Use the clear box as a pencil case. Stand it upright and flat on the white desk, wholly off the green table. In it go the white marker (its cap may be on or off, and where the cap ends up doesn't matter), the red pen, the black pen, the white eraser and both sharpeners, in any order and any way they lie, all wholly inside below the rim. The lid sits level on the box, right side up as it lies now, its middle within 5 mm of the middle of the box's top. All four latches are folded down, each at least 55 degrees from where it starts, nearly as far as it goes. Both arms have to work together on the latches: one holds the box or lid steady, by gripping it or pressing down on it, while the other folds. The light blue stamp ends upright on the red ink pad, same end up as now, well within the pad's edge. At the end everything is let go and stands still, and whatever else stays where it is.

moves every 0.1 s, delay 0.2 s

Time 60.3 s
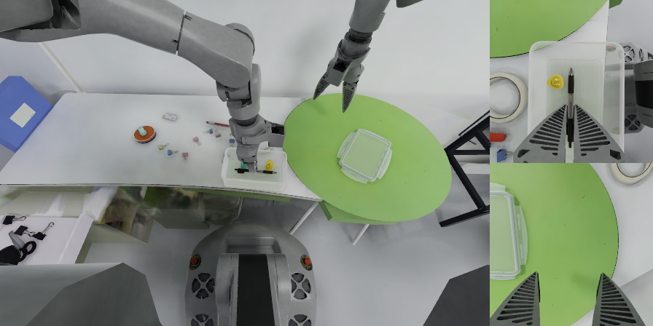C556 R581626400511599505419506558107e594522316 L511648333507600496492496400010e440507322 E500557

hold
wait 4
L500501500500500499515
L500501500500500499515
L500500500500499500510
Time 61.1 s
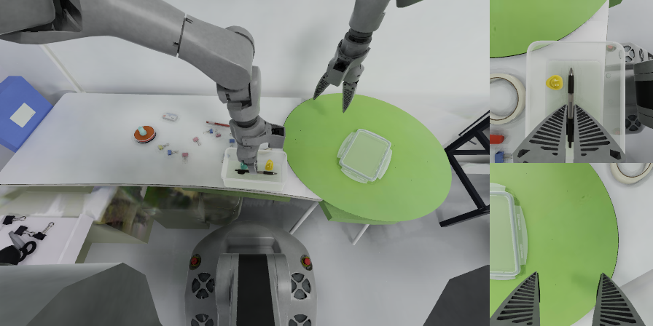C556 R581626400511599505419506558107e594522316 L511649333507600496492496400012e440508322 E500557

hold
hold
hold
hold
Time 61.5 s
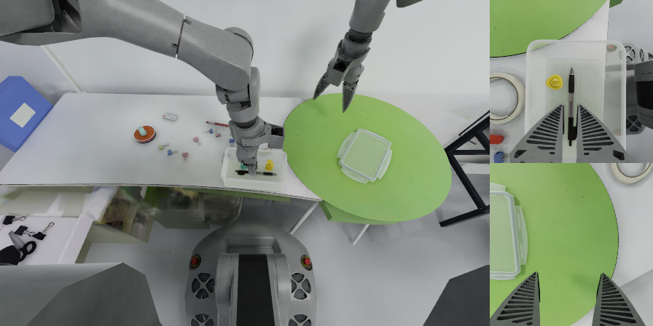C556 R581626400511599505419506558107e594522316 L511649333507600496493497400023e439508322 E500557

L500491500
L500483500
L500466500
L499454500
L492455516501501500500
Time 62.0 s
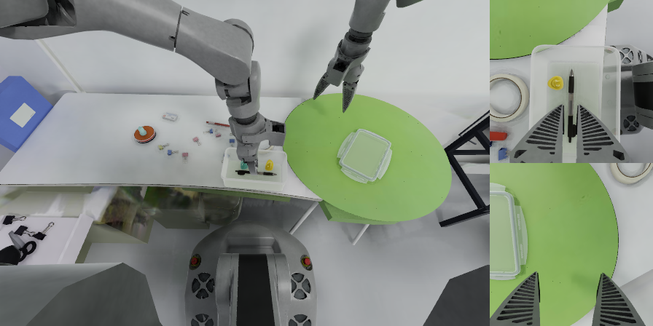C556 R581626400511599505419506558107e594522316 L512644332508600496493496400023e438505321 E500557

L484461528502502500500
L478477544503502500500
L473491553503503500500
L472497555503503499500
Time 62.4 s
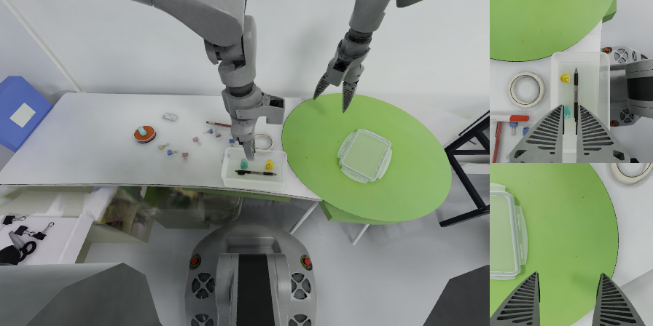C556 R581626400511599505419506558107e594522316 L507629339507600496491497400023e434495318 E500557

L473497554503503499500e490507500
L472497553503502499500e492511502
L472501550502502499500
L470502551502503500500
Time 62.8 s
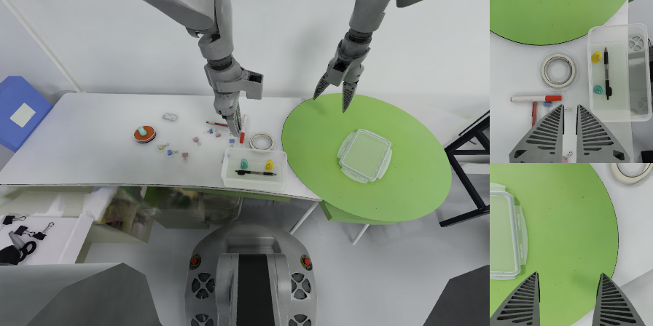C556 R581626400511599505419506558107e594522316 L495627361508600500487501401023e432494317 E500557

L471502552502503500500
L476514543
L480526533501502500500e509533510
L489529515e505529507
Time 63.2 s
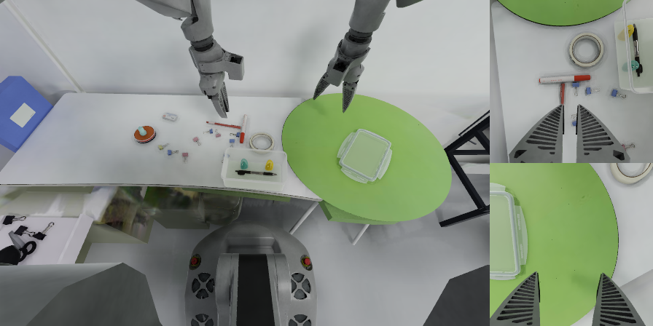C556 R581626400511599505419506558107e594522316 L484628383509600503484504401023e433500319 E500557

L496528502
L499516499
L500505500
hold
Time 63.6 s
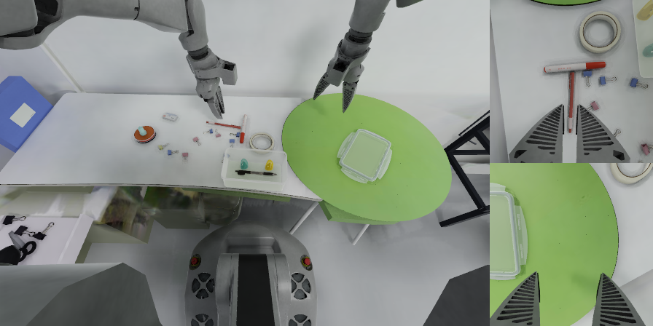C556 R581626400511599505419506558107e594522316 L479638389509600503483504402023e435509322 E500557

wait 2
L501507502
L503515502501502500500
L503523502
L503528501
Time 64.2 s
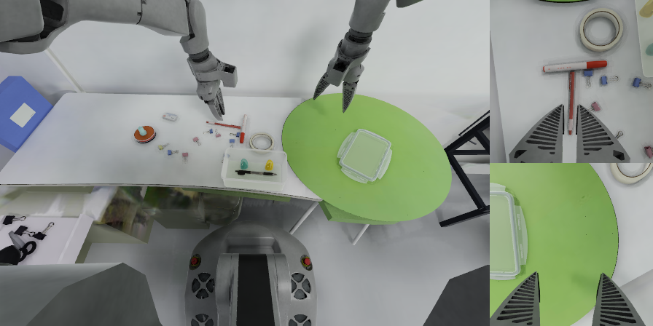C556 R581626400511599505419506558107e594522316 L480640389509600504482505402023e436511322 E500557

L502523500
L502515498
L501508499500500500492
L500504500500500500492
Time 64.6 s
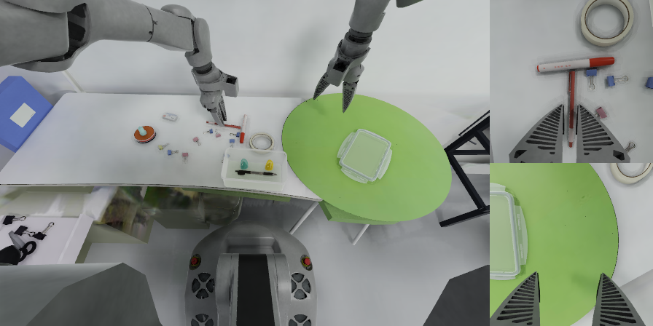C556 R581626400511599505419506558107e594522316 L480649390509600504481505402023e439517323 E500557

L500502501500500500487
L500501501500501500492
hold
hold
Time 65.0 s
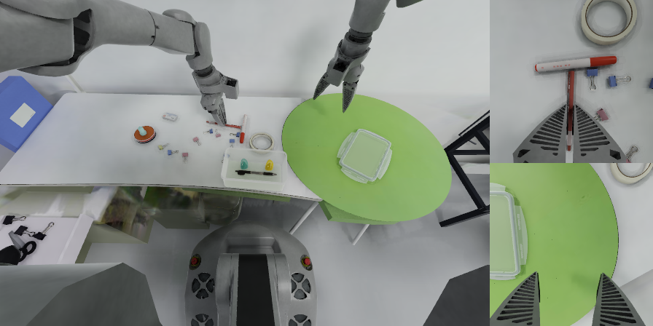C556 R581626400511599505419506558107e594522316 L480651390509600504481505402009e440519323 E500557

hold
L500490498
L500481499
L498475502
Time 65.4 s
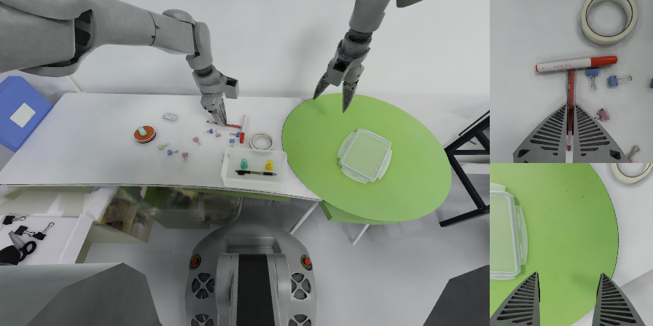C556 R581626400511599505419506558107e594522316 L481650390509600504480505402009e440518323 E500557

L499474502
L500483501
L500493501
L500498499
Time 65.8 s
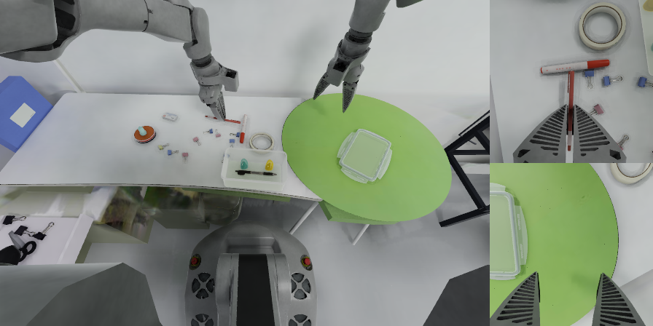C556 R581626400511599505419506558107e594522316 L480642390508600504479505402009e438513323 E500557

hold
hold
hold
hold
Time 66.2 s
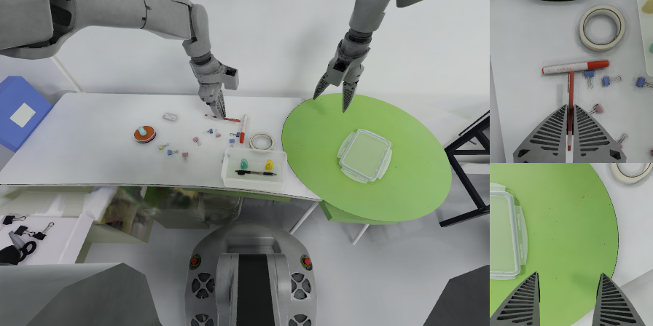C556 R581626400511599505419506558107e594522316 L480641390509600504480505402009e437512322 E500557

hold
L500491500
L500481500
L504467493
L508457486500499500500
L516469468499497500500
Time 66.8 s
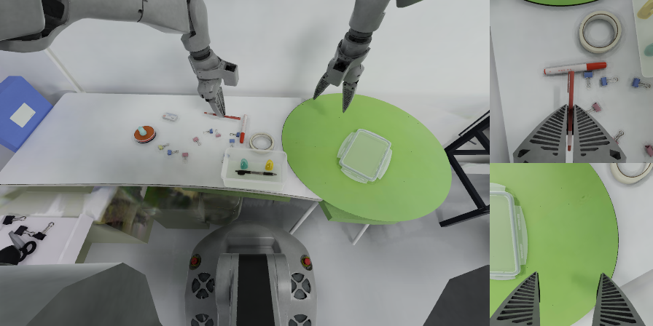C556 R581626400511599505419506558107e594522316 L481636389509600503480505402009e436509322 E500557

L523484454499497500500
L526494446498497501500
L526497446498497501500
L525499446499498501500e489502497
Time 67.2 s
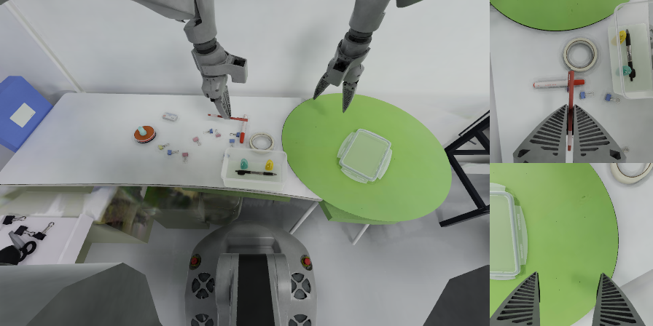C557 R581626400511599505419506558107e594522316 L489627373509600501484502401009e430499318 E500557

L525499446499497501500e490508499
L523505441497496501500
L524505442497497501500
L523508445497498501500
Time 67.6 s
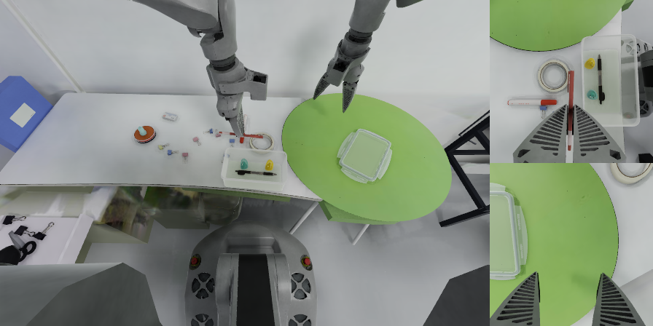C557 R581626400511599505419506558107e594522316 L501625351508600499489500401009e427498317 E500557

L522513447498498501500
L513529466
L503543484e513519507
L500542494e514510505
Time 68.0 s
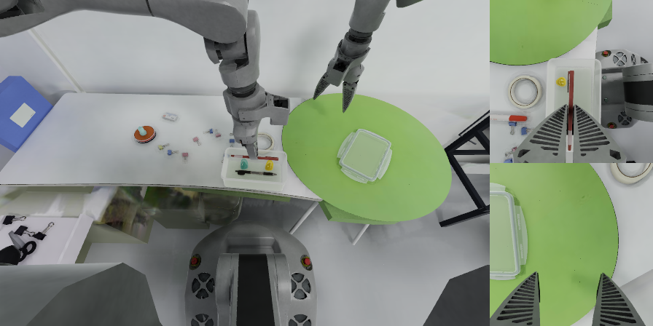C556 R581626400511599505419506558107e594522316 L511628331508600497493498400009e429505319 E500557

L505532502
L504523503
L502518501
L502510501e506500501
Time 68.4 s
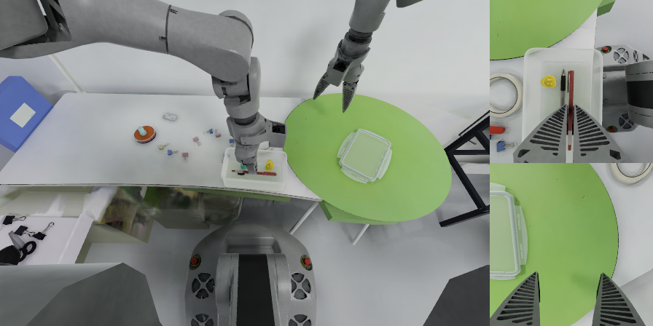C556 R581626400511599505419506558107e594522316 L511643328507600496493496400009e432511321 E500557

L502504502e506496501
L503499504
L502500502
hold
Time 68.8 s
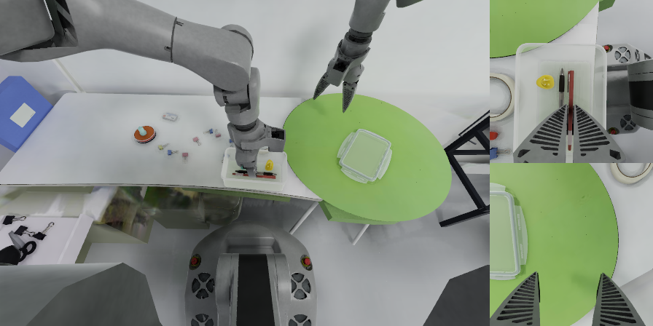C556 R581626400511599505419506558107e594522316 L511646328507600496493497400009e434513322 E500557

hold
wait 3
L500500500499500500515
L500500500499500500515
L500499501500500500510
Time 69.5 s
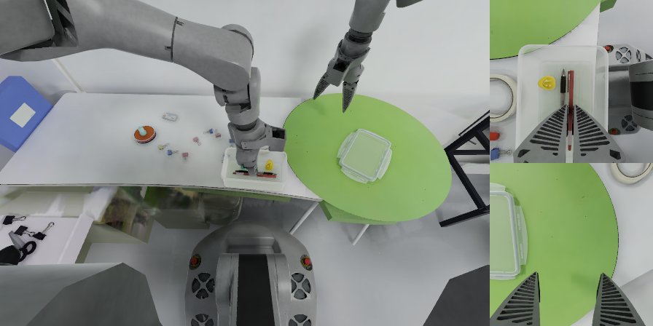C556 R581626400511599505419506558107e594522316 L511647328508600496493497400011e434512322 E500557

hold
hold
hold
hold
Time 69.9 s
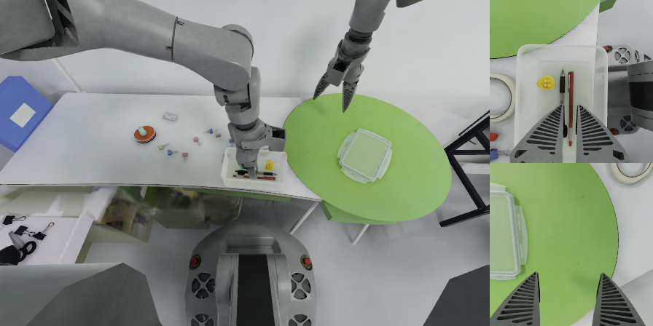C556 R581626400511599505419506558107e594522316 L511647328508600496493496400022e434512322 E500557

L500490500
L500481500
L499464499
L499451499e497460491
L495461520500486499500e493472492
L493475541501472497500
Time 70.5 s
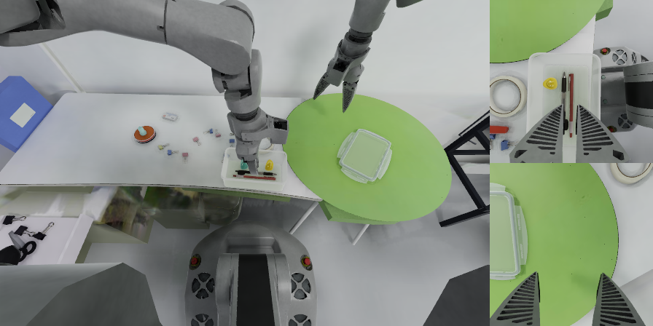C556 R581626400511599505419506558107e594522316 L511636328508600495493496400022e433507321 E500557

L489490549501465497500
L487500546500464497500
L488503545500463497506e499501500
L491502546500463496506e501497500
